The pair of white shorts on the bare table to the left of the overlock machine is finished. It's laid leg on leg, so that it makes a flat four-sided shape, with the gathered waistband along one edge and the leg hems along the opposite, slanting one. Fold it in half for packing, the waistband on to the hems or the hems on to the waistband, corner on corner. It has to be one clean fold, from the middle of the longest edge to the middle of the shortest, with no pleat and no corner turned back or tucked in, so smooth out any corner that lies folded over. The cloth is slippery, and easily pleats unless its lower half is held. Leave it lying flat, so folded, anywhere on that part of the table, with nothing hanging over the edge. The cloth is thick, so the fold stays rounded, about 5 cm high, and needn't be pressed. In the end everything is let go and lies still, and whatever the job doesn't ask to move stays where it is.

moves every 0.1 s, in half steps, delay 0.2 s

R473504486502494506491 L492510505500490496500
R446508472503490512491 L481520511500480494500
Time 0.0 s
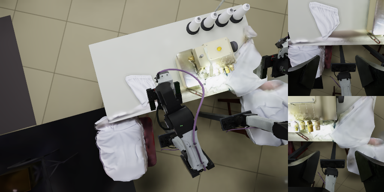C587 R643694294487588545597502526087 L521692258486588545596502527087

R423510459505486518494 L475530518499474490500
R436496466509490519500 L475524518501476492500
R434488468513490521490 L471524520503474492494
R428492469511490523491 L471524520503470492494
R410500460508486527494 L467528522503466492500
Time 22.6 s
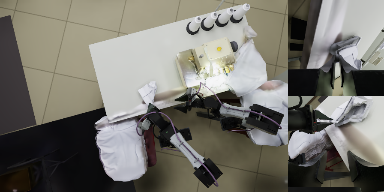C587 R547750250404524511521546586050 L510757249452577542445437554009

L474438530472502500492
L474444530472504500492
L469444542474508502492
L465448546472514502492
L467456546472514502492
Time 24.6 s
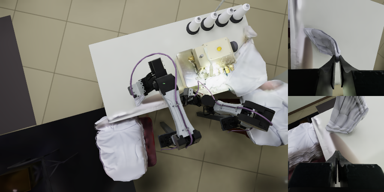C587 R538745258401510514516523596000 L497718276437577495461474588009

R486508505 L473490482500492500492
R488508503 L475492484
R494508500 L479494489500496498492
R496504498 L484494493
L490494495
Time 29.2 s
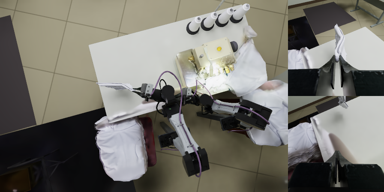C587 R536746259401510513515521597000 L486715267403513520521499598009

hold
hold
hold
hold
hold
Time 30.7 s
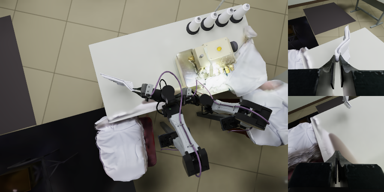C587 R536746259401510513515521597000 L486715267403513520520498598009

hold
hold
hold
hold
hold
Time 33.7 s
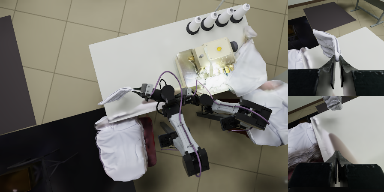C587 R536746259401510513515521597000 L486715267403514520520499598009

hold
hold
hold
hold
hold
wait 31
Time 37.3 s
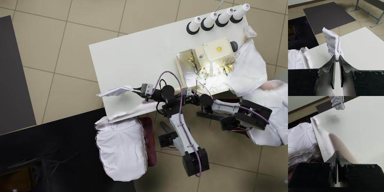C587 R536746259401510513515521597000 L486715267403513520520499598009

hold
hold
hold
hold
hold
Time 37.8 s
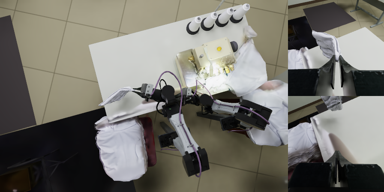C587 R536746259401510513515521597000 L486715267403513520520499598009

hold
hold
hold
hold
hold
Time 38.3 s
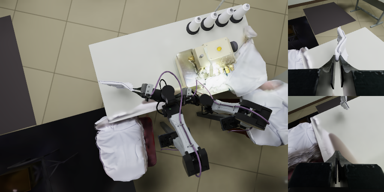C587 R536746259401510513515521597000 L486715267403513520520499598009

hold
hold
hold
hold
hold
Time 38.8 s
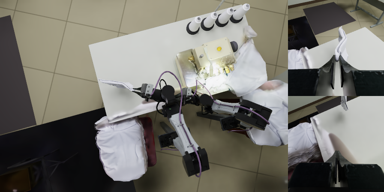C587 R536746259401510513515521597000 L486715267403513520520499598009

hold
hold
hold
hold
hold
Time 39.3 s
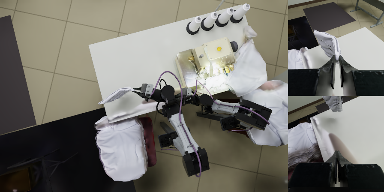C587 R536746259401510513515521597000 L486715267403513520520499598009

hold
hold
hold
hold
hold
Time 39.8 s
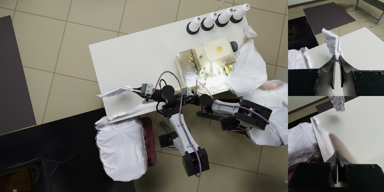C587 R536746259401510513515521597000 L486715267403513520520499598009

hold
hold
hold
hold
hold
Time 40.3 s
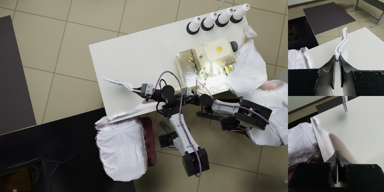C587 R536746259401510513515521597000 L486715267403513520520499598009

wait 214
L502496496502494494493
L506492494503486490493
L509490491505480486493
L511490487503476484493
L511502479501474482493
L512512475497472480493
L495528490492488471493
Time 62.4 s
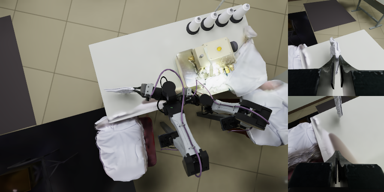C587 R536746259401510513515521597000 L487710268403517515514491599008

L478540505490504465493
L467550520490518461493
L460556527491524457493
L465554542493532455493
L469550550495536454493
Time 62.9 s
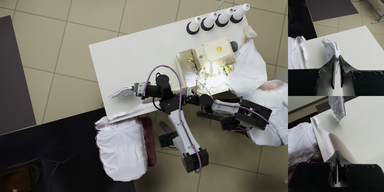C587 R536746259401510513515521597000 L483712270406532514510487599008

L471554550495538452493
L475560548493540451493
L489580553489542449493
L506596557487542447493
L519590541487536455493
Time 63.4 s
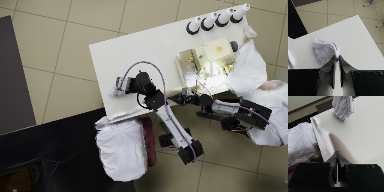C587 R536746259401510513515521597000 L473715279418549529521479595008

L526596538485534455493
L526600538485534453493
L518582531489528459493
L516580533491528459493
L518570531492528461493
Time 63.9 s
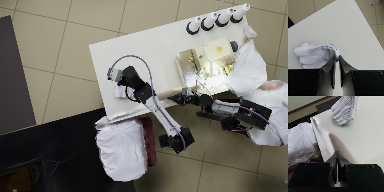C587 R536746259401510513515521597000 L471727291439566543535474590008

L514564535494526464493
L517554517494520470493
L519550509492518471493
L517544509492518473493
L513544511494516476493
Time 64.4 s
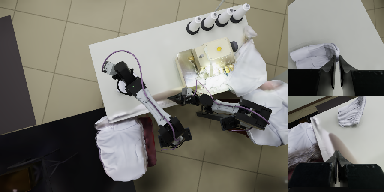C587 R536746259401510513515521597000 L471736299454574549540468586008

L514548505492514475493
L516548499492514475493
L516544499491512477493
L516544497491512477493
L516544497491512477493
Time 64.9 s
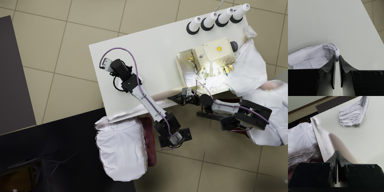C587 R536746259401510513515521597000 L471739303464577552544464582008

L516542495491510479493
L515538489491508481493
L517534485491506483493
L515530485491506485493
L515530485491506485493
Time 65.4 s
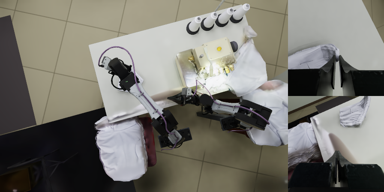C587 R536746259401510513515521597000 L471741305469578554545463581008

L515530485491506485493
L513530485491504487493
L513524485493502490493
L511514491494502494493
L506504494
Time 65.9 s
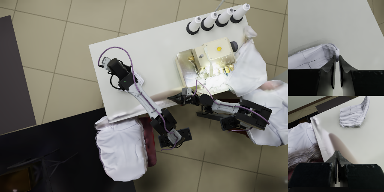C587 R536746259401510513515521597000 L471744304473581552545463581008

L502502498
hold
hold
hold
hold
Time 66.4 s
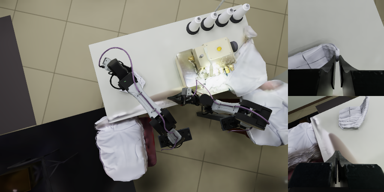C587 R536746259401510513515521597000 L473745303476583551545463581008

L495476492500488502493
L493454480500480504493
L488432463498478506493
L485408451495478508493
L483392449499482510493
L482382439499482512493
L483390429497482512493
L486408431497484512493
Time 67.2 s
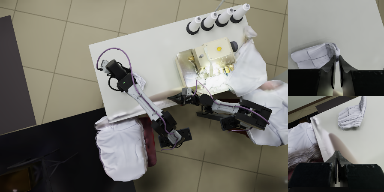C587 R536746259401510513515521597000 L471739298473584546539466585008

L487424425495484512493
L489436423495486512493
L489446423493486512493
L494460437493490510493
L496472444493490510493
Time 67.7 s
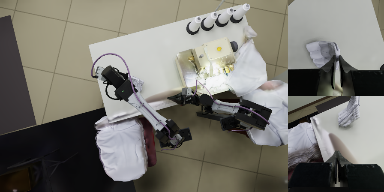C587 R536746259401510513515521597000 L468727288467584543533467588008

L499480448493492508493
L497480448493492508493
L497476452495492510493
L499476456495494510493
L501478460495494510493
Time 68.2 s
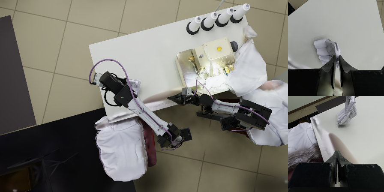C587 R536746259401510513515521597000 L466725281465585540530470590008

L498478462495494510493
L499478460495494510493
L498478462495494510493
L500478468495494508493
L502480474495496508493
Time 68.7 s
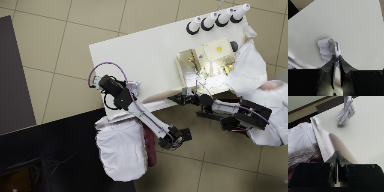C587 R536746259401510513515521597000 L465724277464585539529471591008

L504480476495496508493
L504480476495496508493
L503480478497496508493
L503482480497496508493
L501488486498498506493
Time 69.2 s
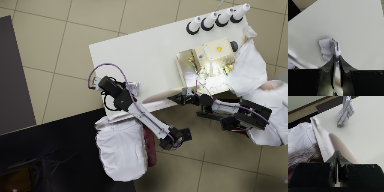C587 R536746259401510513515521597000 L465724275463585537528472592008

L496496494
L496506498
L498506500
L498506502
L500504504
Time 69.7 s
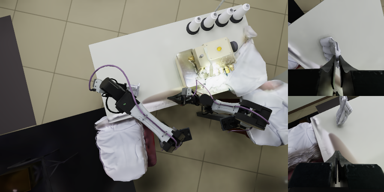C587 R536746259401510513515521597000 L466721273460584536528474592008

L498504504
L498504504
L500504504
L500504504
L498504504
L498504504
L500504504
L500502502
L498502502
L500504504
L500502502
L498502502
L498502502
L521490509503500514493
L545476515504498528493
L563458518505496542493
L566422530512496555493
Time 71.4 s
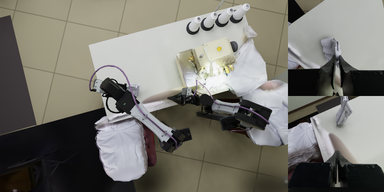C587 R536746259401510513515521597000 L467724272459585534528476593008

L554412530518492559493
L542424525520488559493
L517440517517486545493
L511444519519486543493
L509442519519486541494
